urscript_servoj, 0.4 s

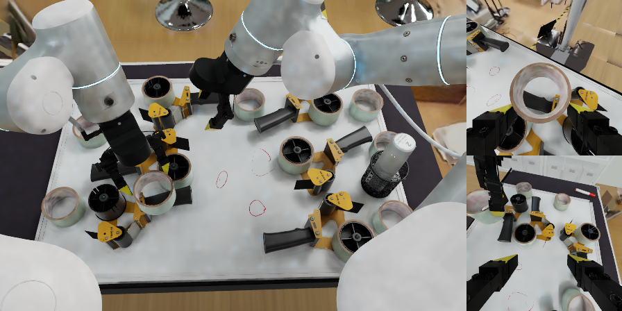R joints -114 49 -16 109 -54 55 24, 697 35 187, -2 45 -89, 98 17 7, 86. L joints 121 69 25 121 52 35 35, 539 159 156, -32 -21 -92, -53 85 -1, 80. Camera 156 -15 894, 51 -1 -86, -2 -100 0
servoj([-1.9951, 0.8547, -0.2872, 1.9042, -0.9423, 0.9577, 0.4137]) # right
rq_move(2) # right
servoj([2.1107, 1.2044, 0.4296, 2.1114, 0.9119, 0.6075, 0.6148]) # left
rq_move(21) # left

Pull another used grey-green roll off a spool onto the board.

servoj([-1.9330, 0.8550, -0.3457, 1.8340, -0.9100, 0.9471, 0.3444]) # right
rq_move(0) # right
servoj([2.1163, 1.0123, 0.4614, 2.2060, 0.9206, 0.8827, 0.2410]) # left
rq_move(115) # left
